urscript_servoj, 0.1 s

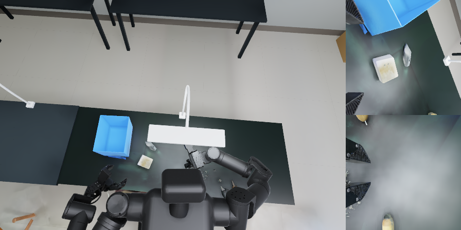R joints -37 -44 68 -117 -130 48 -79, 245 -91 74, 0 8 -100, 42 -91 -7, 35. L joints 90 25 48 -144 26 11 -35, 158 333 190, 56 -41 -72, -58 -81 0, 108. Camera 51 36 1382, 38 1 -92, 7 -100 2
servoj([-0.6468, -0.7765, 1.1951, -2.0484, -2.2642, 0.8326, -1.3772]) # right
rq_move(173) # right
servoj([1.5640, 0.4416, 0.8340, -2.5182, 0.4521, 0.1848, -0.6040]) # left
rq_move(0) # left

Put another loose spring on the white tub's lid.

servoj([-0.6180, -0.8762, 1.2130, -2.0712, -2.2448, 0.7374, -1.3699]) # right
rq_move(170) # right
